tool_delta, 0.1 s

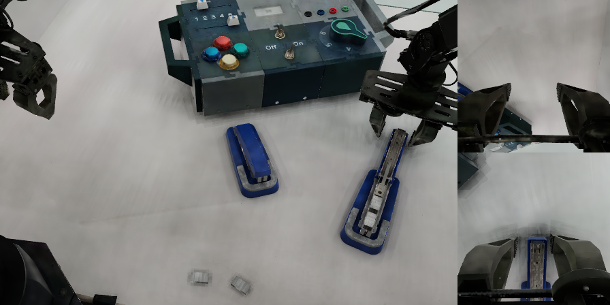R 270 551 454, 6 99 13, 90 0 -44, 43. L -258 404 390, 7 98 17, -90 -2 44, 68. Camera 567, 0 80 61, 100 0 0

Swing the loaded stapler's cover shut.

R503502501500500500499 L500500500500500500500
